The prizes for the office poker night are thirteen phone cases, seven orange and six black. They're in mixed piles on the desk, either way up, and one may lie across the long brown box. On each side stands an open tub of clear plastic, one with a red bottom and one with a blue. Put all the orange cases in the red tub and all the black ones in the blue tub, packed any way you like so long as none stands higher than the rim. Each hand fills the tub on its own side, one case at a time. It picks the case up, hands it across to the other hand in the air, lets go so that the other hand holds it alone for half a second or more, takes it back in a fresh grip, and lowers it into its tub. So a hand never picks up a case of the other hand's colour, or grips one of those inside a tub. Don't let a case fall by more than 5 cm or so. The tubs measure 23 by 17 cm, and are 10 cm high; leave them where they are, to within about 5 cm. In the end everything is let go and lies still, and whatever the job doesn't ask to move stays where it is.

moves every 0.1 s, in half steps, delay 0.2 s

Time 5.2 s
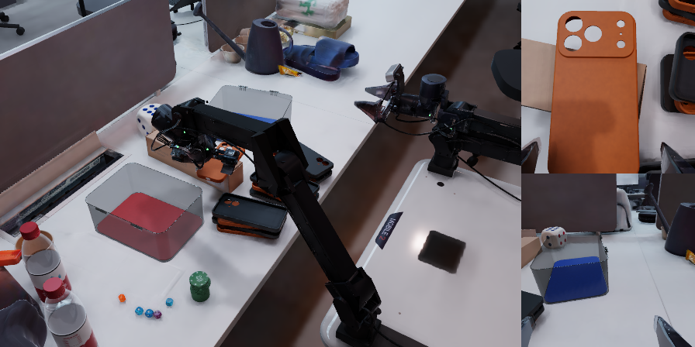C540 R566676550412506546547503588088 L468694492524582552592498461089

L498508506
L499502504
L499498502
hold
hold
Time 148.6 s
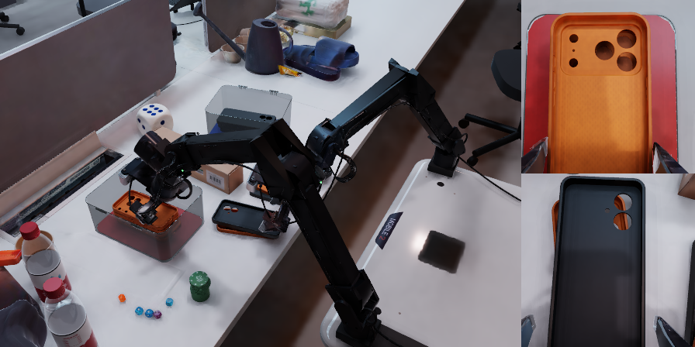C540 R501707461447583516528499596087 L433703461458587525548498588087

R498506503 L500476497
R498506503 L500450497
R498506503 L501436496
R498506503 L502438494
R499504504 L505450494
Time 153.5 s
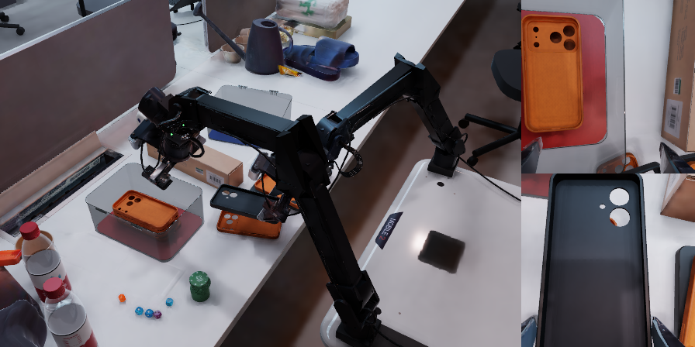C540 R502698463442580517532502595081 L449678468477590538549477584087

R500456550456510519490 L563480529518506476500
R505464544456508519490 L563482529518506476500
R504464541457506518490 L563482529519508474500
R502464537460506517490 L563482529519508474500
R500464533465504516490 L563482529519506474500
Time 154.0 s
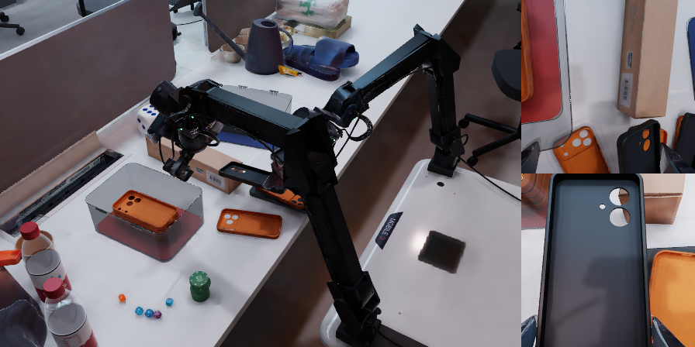C540 R505690478434576500539534586080 L463673475495586551546457578087

R502470524469502514490 L560482530516506475500
R500472523472502514490 L556482529517506478500
R500474520474502511490 L548484523514506481460
R500474517477502510490 L540484520512506484460
R499478512480500510490 L533486520512504487472
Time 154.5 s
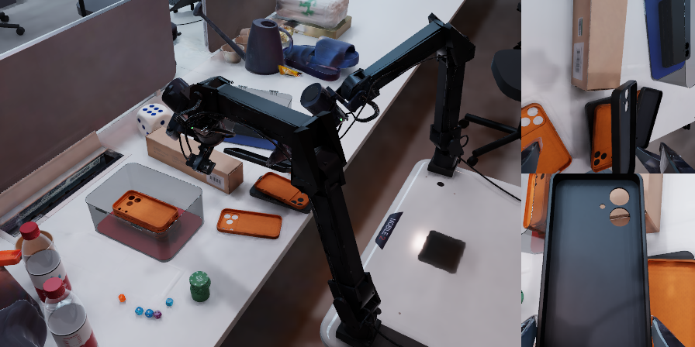C540 R506686487427568489540555573080 L476669480511579560540441570073

R500482507484498508490 L532490517511504486491
R499484502488498506490 L520492513510504490500
R499482502490498507490 L516492512508502493500
R499482504488498506490 L514492511508502493500
R499486502491498506490 L513492510506502495500
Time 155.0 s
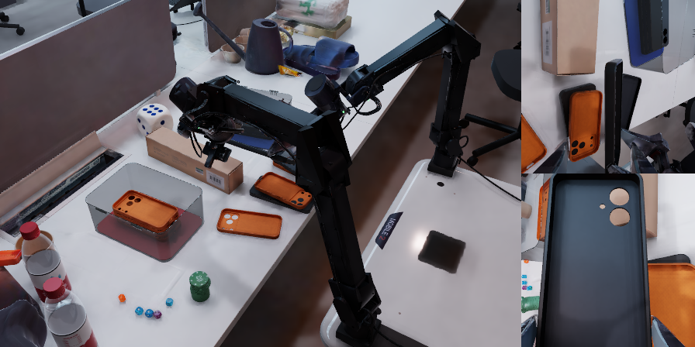C540 R507684490425564484540563567080 L481668483518575564537435566046

R499486502491498506490 L513494510506504495500
R499486502490498507490 L514494511506504495500
R497484500491496506490 L513494510506504495500
R497486498494496505490 L513492510508502493500
R498488496496496505490 L513492510508502493500
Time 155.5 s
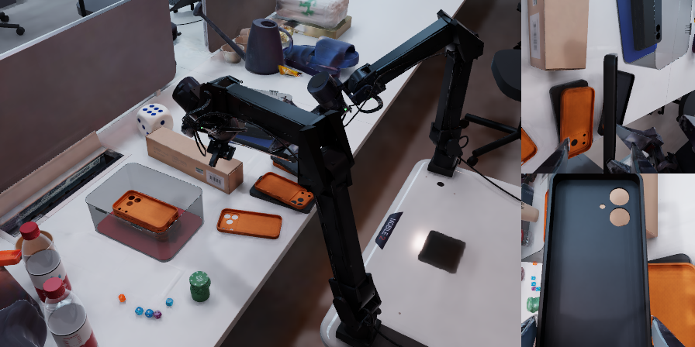C540 R507683492423561482539567563080 L484667484521573565535432564046

R498488493496496505490 L511494508506502495500
R498488493 L507496508505502496500
R498488493 L504496505
R498490493 L504496505
R498490493 L504496505
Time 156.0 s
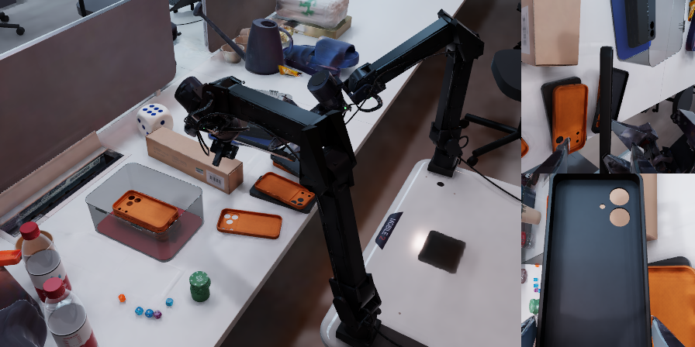C540 R507682492423561482539568562080 L485666485522571567534430563046

R498490493 L502496504
R498490493 L502496504
R498490493 L504496505
R498492496 L502498504
R500494497 L502498504
L502496504
L502496504
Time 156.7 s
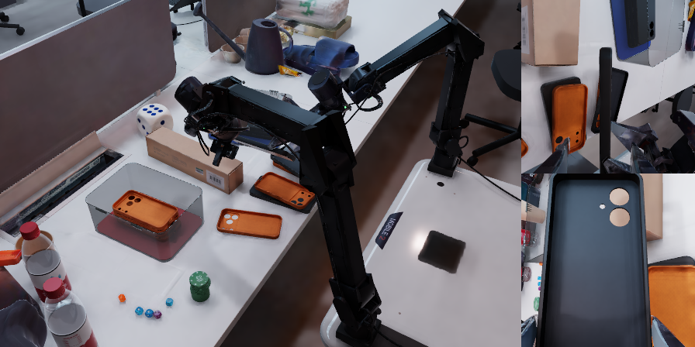C540 R507681492422560480537569562080 L486666485522571567534430563046

L502496504
L502498504
R498500499 L505508516501502498488
R497500500 L510518527501502498488
L510528533501502498494
L506534532
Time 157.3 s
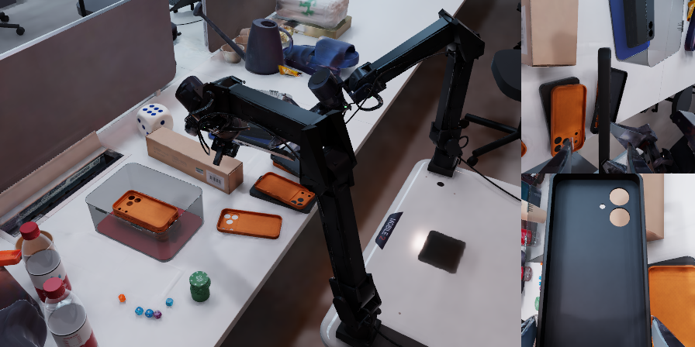C540 R507681492422559480537570562080 L487667487523571567534430562035

L503530530
L504526528
L501518518
L501516516
L500516513
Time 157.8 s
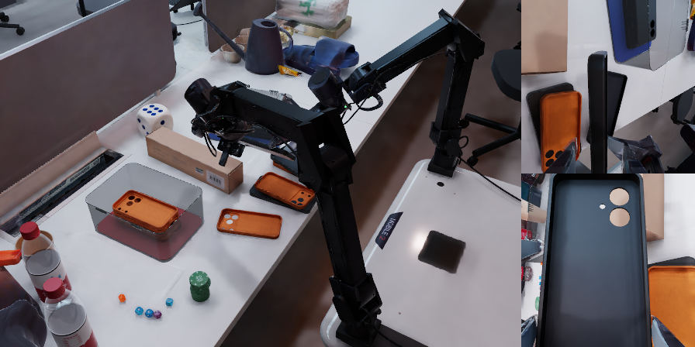C540 R507681492422559480537570562080 L489672492523571567534430562034

L504518515
L502518514
L500514513
L500514513
L502514514
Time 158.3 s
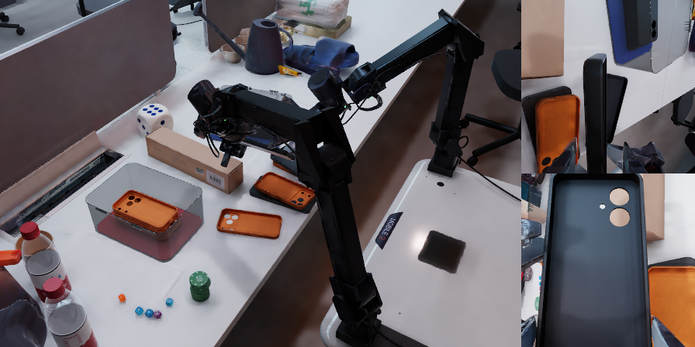C540 R506681492422559480537569562080 L489675495523571567534430563034

L502512511500500497465
L501510506500500497465
L499506504501500498480
L504502505502502497488
L504502505502502497488
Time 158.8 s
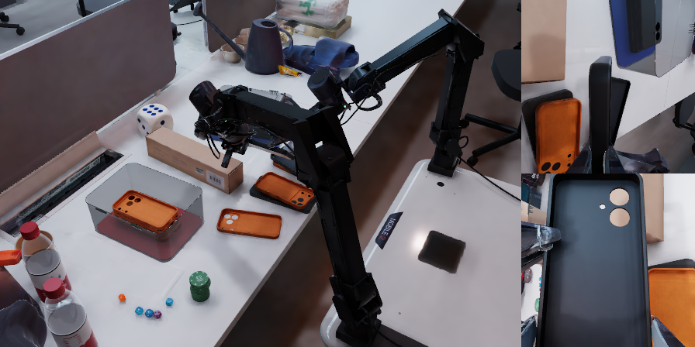C540 R506681492422559480537569562081 L489676496522571566534431564012

L502502504502502497488
R501500498500500500514 L502500504
R501500498500500500508 L502498501
R501500498500500500506
hold
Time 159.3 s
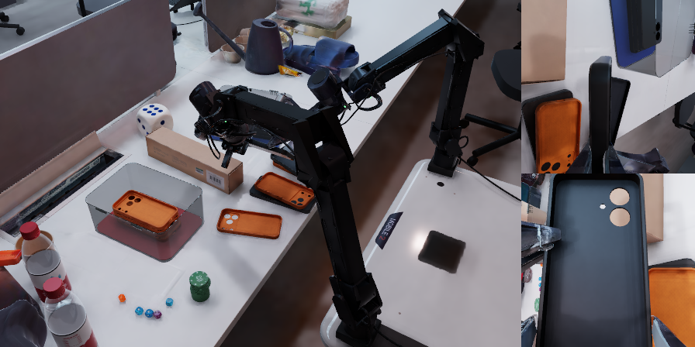C540 R506681492422559480537570562087 L489676495522572566533431564012

L502498504
L502498504
hold
hold
hold
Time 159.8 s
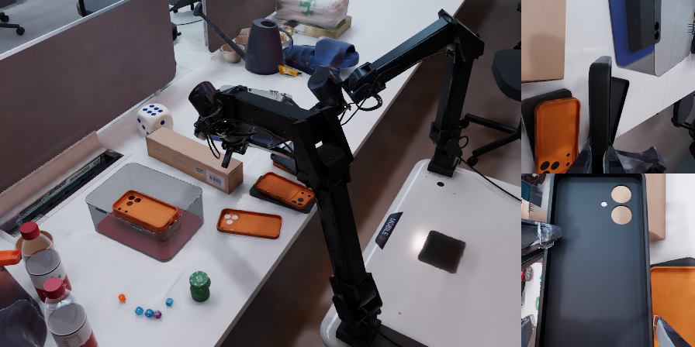C540 R506681492422559480537570562087 L489676495523571567533430563012

hold
hold
hold
hold
R496500505500498497500
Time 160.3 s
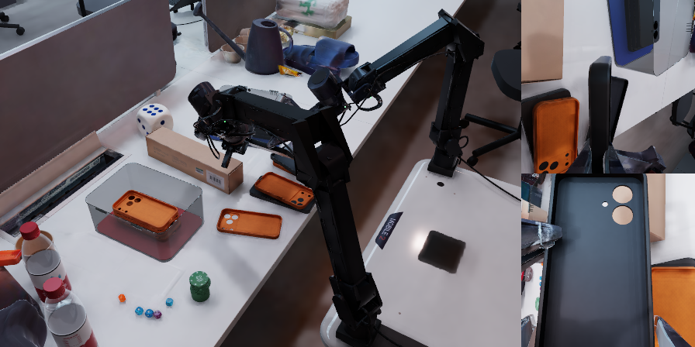C540 R506681492422559480537569562087 L489676496524570567533429563012

R491500508496496495500
R484500511496492492500
R483502512494490491500
R488504506496490492500
R490504503496492492500
R496504499496494495480
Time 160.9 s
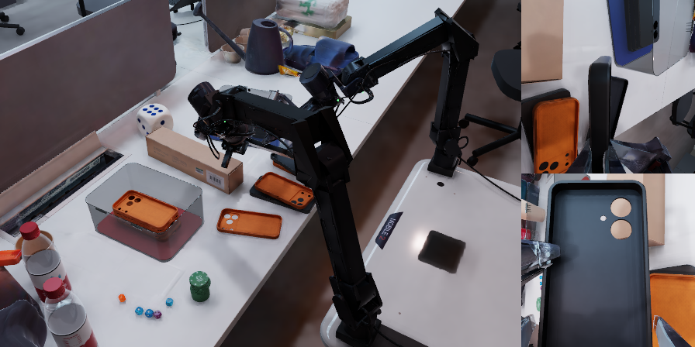C540 R503680495426562475538569561087 L489676496524570567533429563012

R500502497500496497480
R501502498501498498487
R501504498501498498488
R501504498500498500488
L500500500499500502538
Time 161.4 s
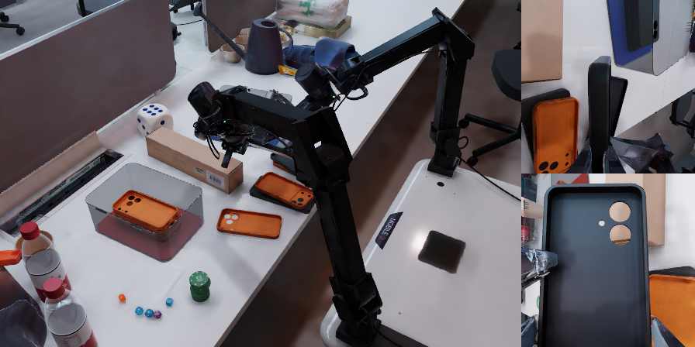C540 R502680495427563474538570561080 L489676496524570567533429563012

L500500500499500502538
L500502500499500502529
L501502498500500500509
R497486510505496496490 L495486484499500502540
R496472522512494494490 L491470468499500502539
R493476542519494492490 L489460452496498505525
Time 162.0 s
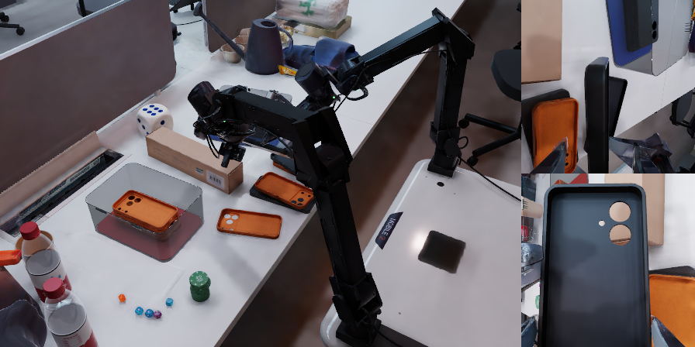C540 R503680495428564474538568562080 L489676495524570567533429563063

R494494558521494488490 L490458443495496506506
R497510565521494488490 L501490446486490515500
R496512562520492490490 L509522452479482524500
R493508562520490490490 L512544461476478529500
R493508560519490492490 L508546466477476530500
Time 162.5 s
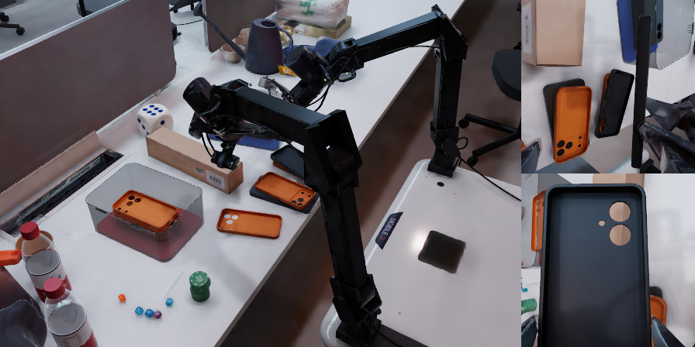C540 R500678509433572482540556573080 L488671483514577563535437569087

R495510561517492490490 L504546465476476532500
R495510561517492490490 L504546465476474532500
R493508560517492490490 L504546465478474533500
R493508560519492492490 L504544465478474533500
R495510561520492490490 L502542464478474533500
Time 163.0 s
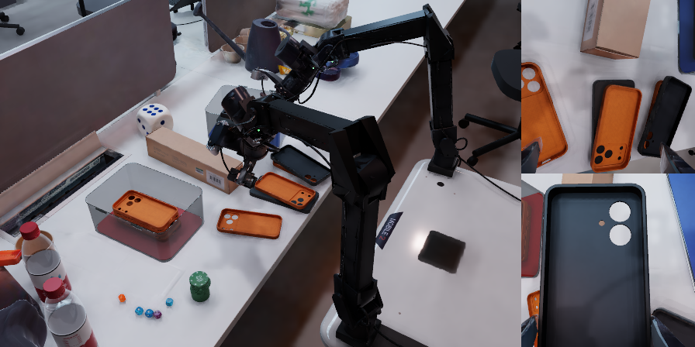C540 R498679524439578489538542582080 L493683475487588546535461585087

R495510564520492490490 L502542464478474533500
R495510571520492490490 L502540464479474532500
R494510575521492488490 L501534468481476528500
R496508555517494490490 L495520476489482522500
R499510554517494490490 L496518479490484520500
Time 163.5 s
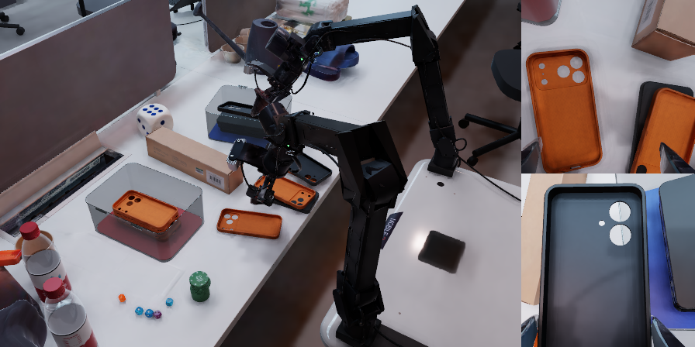C540 R495681539444583497535527590080 L497694468462589526528484595087

R495508561519494492490 L498524476487484520500
R493508562519494492490 L500524477487484520500
R497518568520496490490 L496518479490486517500
R497528568518494489490 L495514484492488514500
R496528555516494489490 L494512485493490512500
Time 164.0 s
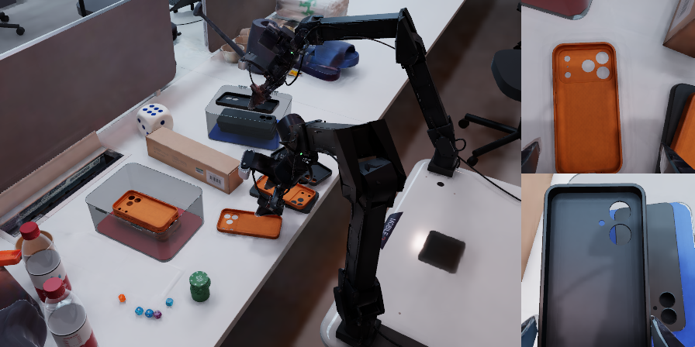C540 R493684556450586508532510594080 L498699464449585515521495598087

R499542542513494492490 L495514486494492511500
R500556537511496496490 L494516488496494509500
R497552528508498496490 L494514491496494509500
R498548516 L493506492497494508500
R498542509 L493500492500496507500
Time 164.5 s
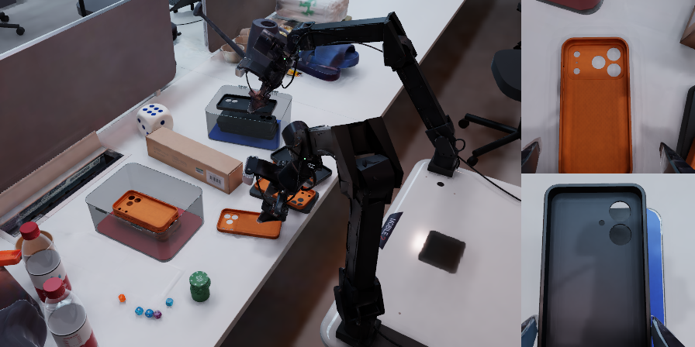C540 R493695564454588513529501596080 L498703463446584511518499598087

R498536503 L493498492498496506500
R498530503 L493498492498496506500
R498514503 L493496492498496506500
R500504503 L493496492498498506500
R503502502500500500514 L492496491498498506500
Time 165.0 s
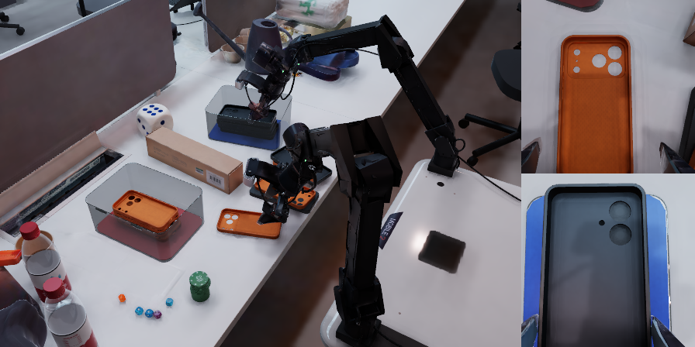C540 R492702565454588514529500596080 L499703463446584511518498598087

R503502502500500500509 L492496491498498506500
R503502502500500500506 L493496492498496506500
R502498501 L493496492498498506500
R503468500 L493496492498498506500
R503442500 L493496492498498506500
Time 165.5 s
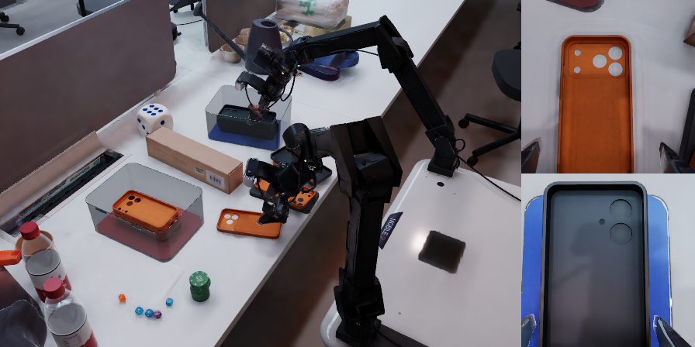C540 R492703565454588514528500596087 L498703463446584511518498598087

R503430502 L493496492498496506500
R504446501 L492496494498496506500
R508460499 L492496494498498506500
R508466499 L493496492498498506500
R506466499 L493496492498498506500
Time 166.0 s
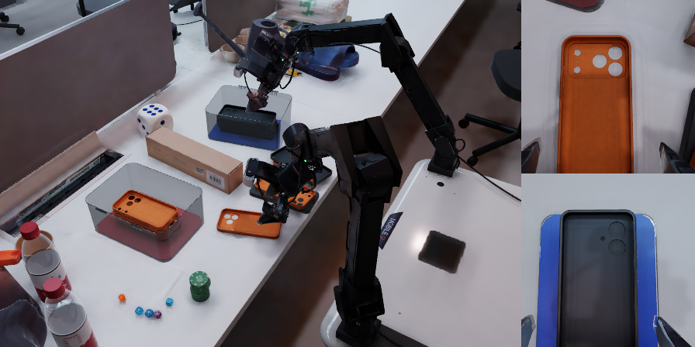C540 R492691565453587514528500596087 L498703463446584511518498598087

R506472499 L493498492498496506500
R507482498 L493498492498496506500
R506484499 L493496492498498506500
R506484499 L493496492498498506500
R504484498 L493496492498498506500
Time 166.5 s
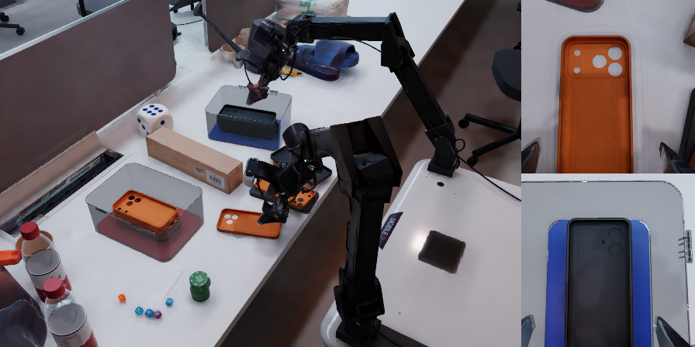C540 R492685565453587514528500596087 L498703463446584511518498598087

R506488499 L493498492498496506500
R506494499 L493498492498496506500
R504500498 L493496492498498506500
R504504498 L493496492498498506500
R503502500 L493496492498498506500
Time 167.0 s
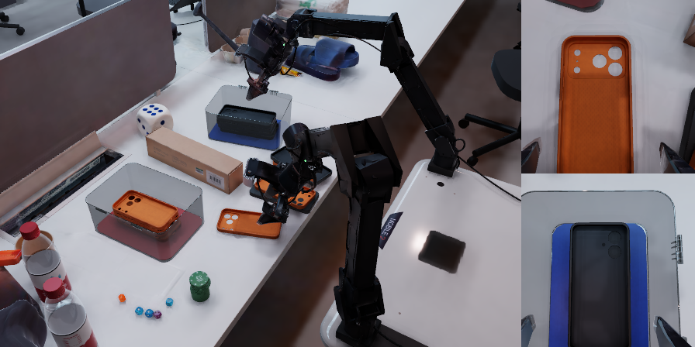C540 R492682565453587514528500596087 L498703463446584511518498598087

L493496492498496506500
R503502500 L493496492498496506500
R504502498 L493496492498498506500
R504502498 L493496492498498506500
L493496492498498506500
L493496492498496506500
L492496494498496506500
L493496492498498506500
L493496492498498506500
L493496492498498506500
L493496492498496506500
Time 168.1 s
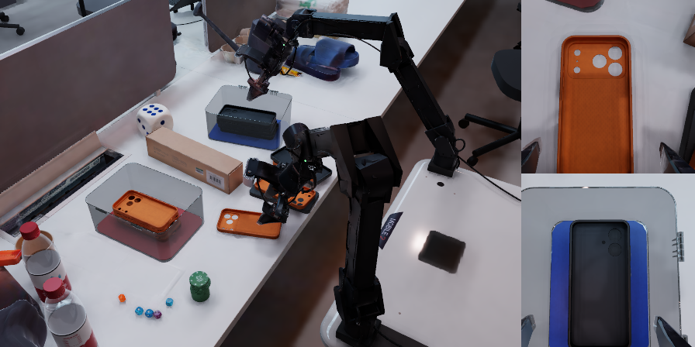C540 R492683565453587514528500596087 L498703463446584511518498598087

L500508490499496502500
L508518486498498499500
L508516489
L506512492498498499500
L505512494500496500500
L503512492
L500512493500498500500
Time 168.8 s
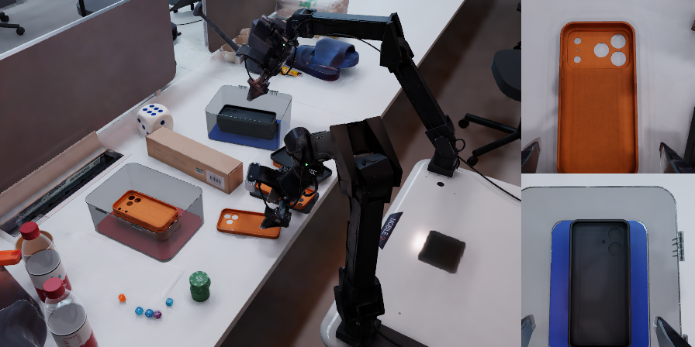C540 R492683565453587514528500596087 L501707461449585511517498598087

L500512493
L500512493
L498512493
L496514495
L496512495
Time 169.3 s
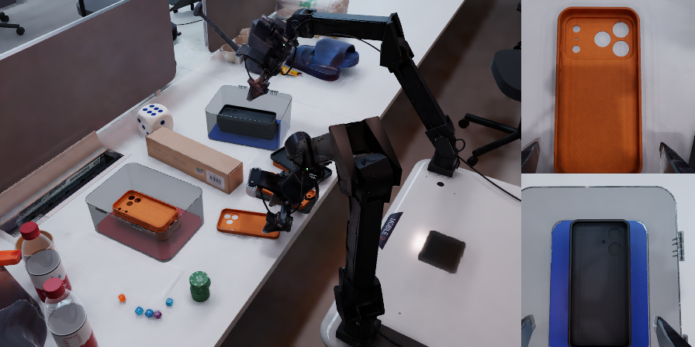C540 R492683565453587514528500596087 L501709461450586512517497598087

L496506495
L496502495
L498502493
L498502493
L498502493
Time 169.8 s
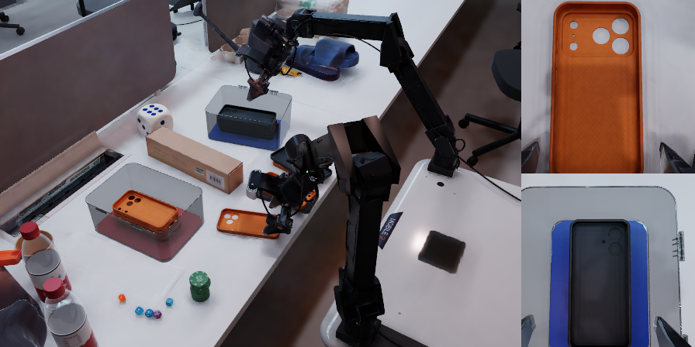C540 R492683565453587514528500596087 L502711461450586512517497598087

L498502493
L496500495
L496500495
L498502493
L498500493
L496500495
L495502494
L496500492
R503496482493502500500 L498508493496498502500
R506490465486502499500 L496516492
R509484444476502499500 L496520492
R511476436473502500500 L495520494
R512472434472502501500 L496512495
R512474434472502501500 L496504495
R512476434472504501500 L495502494500496503474
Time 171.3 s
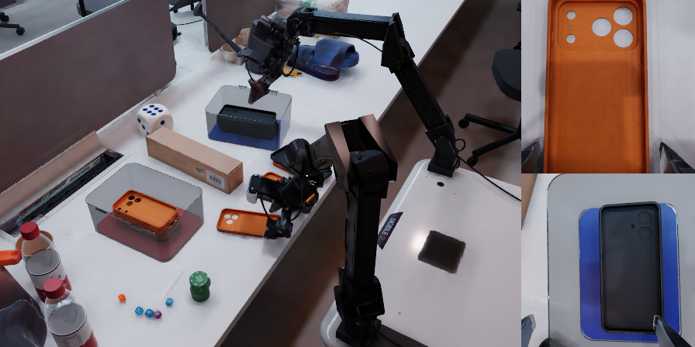C540 R494680552455589498530518594087 L502714461451586511517497598087

R515480434471504498500 L496502492499496502474
R515482434471502498500 L496488492498498503485
R515480434471502498500 L496472492498498503487
R512480434470502500500 L497446498503500502487
R513478432470502500500 L498430506507502500488
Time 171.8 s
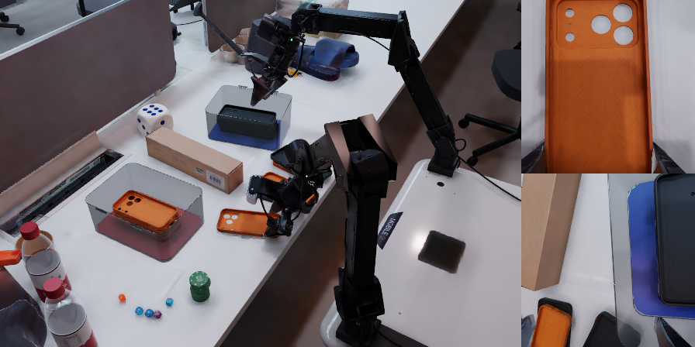C540 R497676538455587481533536588087 L502713461451587511517497598074

R512478434470502500500 L501436518518506496490
R509476434472504501500 L502450527523512492490
R508478439474504501500 L504458535529516492490
R508478443476502502500 L503458542532516491490
R506480452479502502460 L502458544534516491490
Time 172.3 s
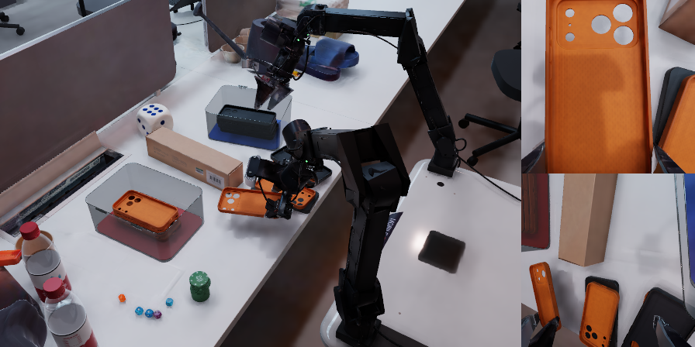C540 R499672523455582464536553577087 L503699467458586529523480595074

R506482459480502503460 L502458544534516491490
R506484462482500501472 L504456545534516491490
R504484465483500502491 L505458546534516491490
R503488472489500502500 L503460542532514491490
R502490481492500501500 L502464537528512493490
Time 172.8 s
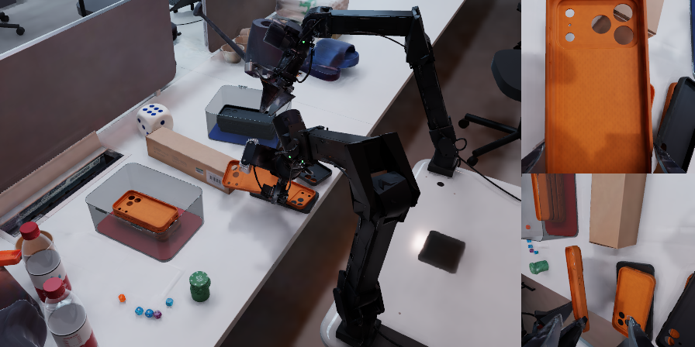C540 R501669513455576453537564567045 L505690477473578556531452582074

R501492486493500502500 L501468528524510495490
R501492488493500502500 L499472524521508496490
R501492488495500504500 L499476522517506498490
R501492488 L500480517514504498490
R500492490496498502500 L498482516513502500490
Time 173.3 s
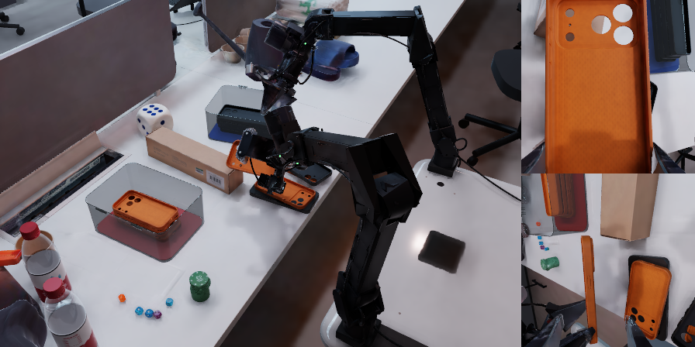C540 R501668510454574450538567564045 L506683484484568571534436569074

R500492493 L496484515512502501490
R503492490494498501500 L495486514511502498490
R504494485493500500500 L496488512511502498490
R502494487494500501500 L497492510508500499490
R500494493 L498494506
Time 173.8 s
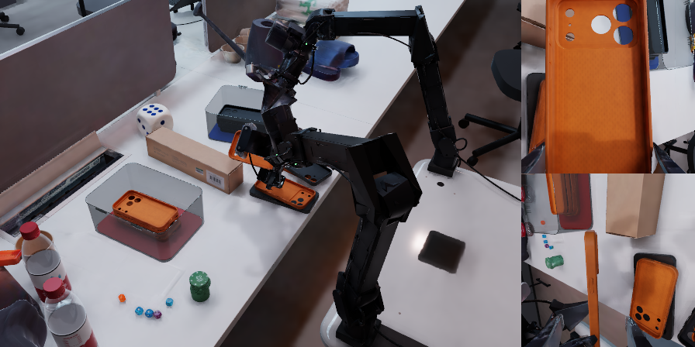C540 R502667508454572448538568562045 L506681487488563577535430563074

R500492497 L498498503
R500494497 L496500502
R500494497 L496498502
R500494497 L496498502
R500494497 L496500502
R501494498 L496498502
R501496498 L496498502
L496498502
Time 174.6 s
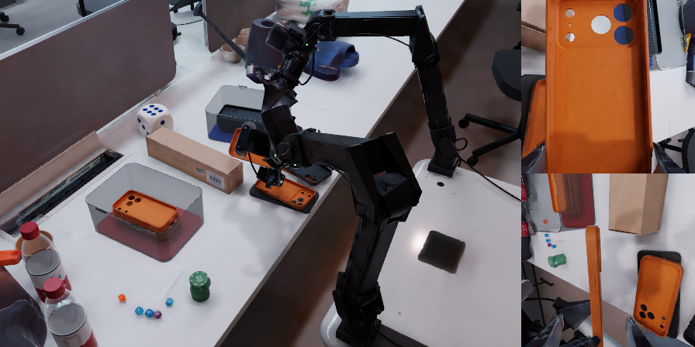C540 R502667507454572448538569561045 L506680488489562578534429562074

L496498502
L496498502
hold
hold
hold
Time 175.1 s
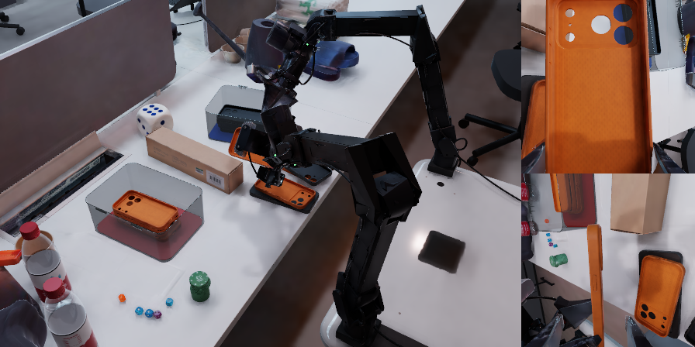C540 R502667507454571447538569561045 L506680488488561578534429561074

hold
hold
hold
R490510490496498502488 L501500498
R480520480493496502488
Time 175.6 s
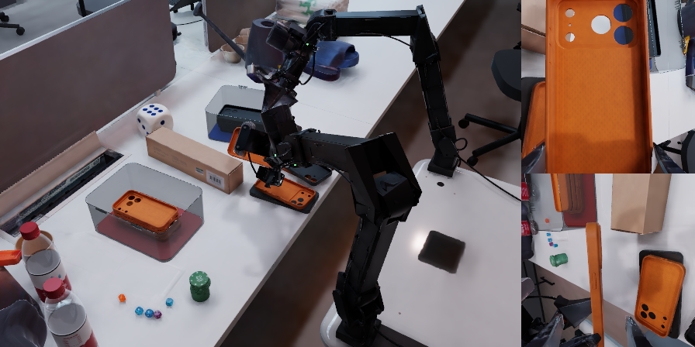C540 R502667507454571447537570561045 L506680488487561578534429562074

R476524475493494502494
R476530475493496500500
R480528477494498501500
R481526478
R486518485
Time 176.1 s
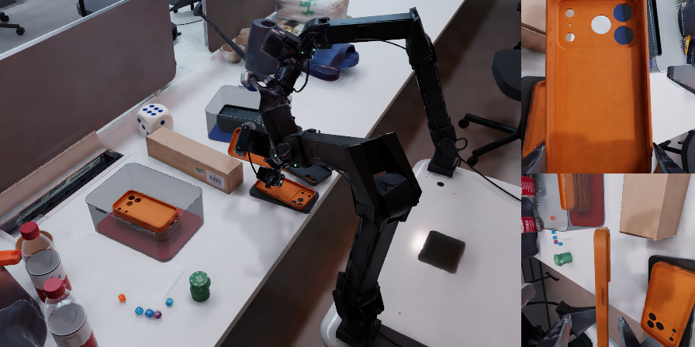C540 R497671502453567443533573559034 L506680488487562578534429562074

R488516489497500498500
R489518492
R488518489
R490516487
R492512491
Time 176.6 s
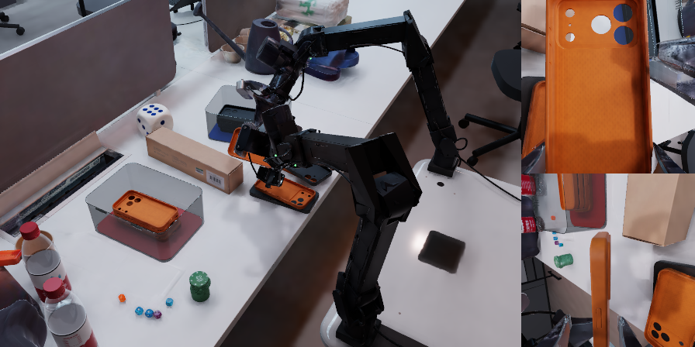C540 R495674500454567442533574559034 L506680488487561578534429562074

R492514494
R493518492
R495514494501500498466
R495512496501500498466
R497508498500500497481
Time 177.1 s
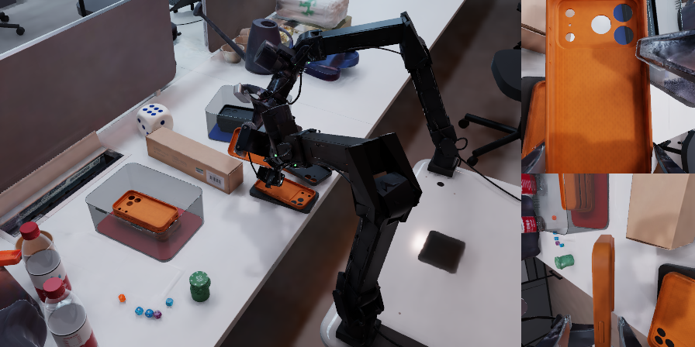C540 R494676498454567442533574559015 L506680488487561578534429562074

R498504496498500499490 L506502502
R498504496498500499490 L506500502
R496504495498500499490 L504500501
R498500499 L504500501500504497515
R502498501 L504500501500504497515
L504500501498504499510
